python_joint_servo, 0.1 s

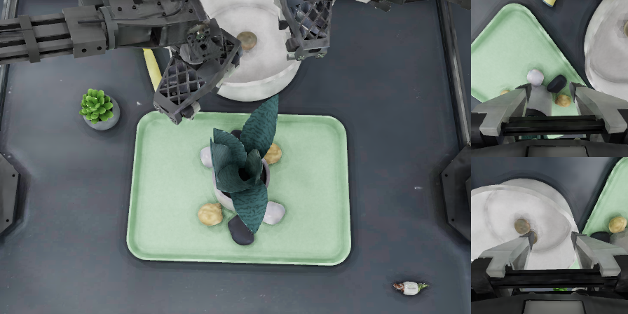R joints -37 17 0 5 68 133, 246 -95 121, -3 12 -99, -98 -19 1, 54. L joints 21 20 -4 -3 76 -120, 135 43 117, -9 -1 -100, 77 -63 -7, 54. Camera -152 1 791, 28 -1 -96, -1 -100 1
right.servo_j([-0.653, 0.293, -0.001, 0.082, 1.179, 2.318])
right.gripper.move(0.054)
left.servo_j([0.365, 0.341, -0.065, -0.054, 1.324, -2.089])
left.gripper.move(0.054)

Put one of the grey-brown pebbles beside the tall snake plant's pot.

right.servo_j([-0.666, 0.409, -0.168, 0.082, 1.227, 2.305])
right.gripper.move(0.055)
left.servo_j([0.396, 0.310, -0.057, -0.013, 1.325, -2.269])
